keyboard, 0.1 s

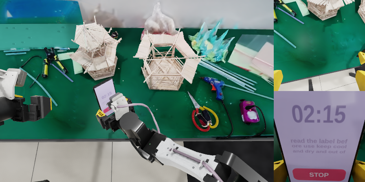R -101 665 248, -63 33 71, 77 15 62, 76. L -309 516 212, 23 79 56, 97 -17 -17, 93. Camera 813, 0 90 43, 100 0 0

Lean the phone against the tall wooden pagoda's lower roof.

R> a11 f11 w15 i1 e6 l2 x41 L> a7 r2 k2 q1 j1
